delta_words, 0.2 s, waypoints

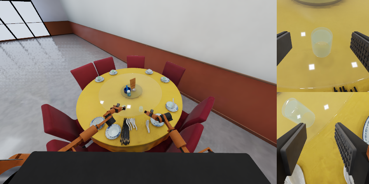R 101 831 552, -18 73 66, 87 43 -23, 36. L -185 808 623, 19 64 74, 97 -1 -24, 71. Base. Camera 958, 0 68 73, 100 -1 0

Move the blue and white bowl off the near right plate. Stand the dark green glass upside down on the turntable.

R right 45 down 15 near 32 tipnear 8 cw 22 tipleft 13 open 1 L up 1 tipaway 0 open 2
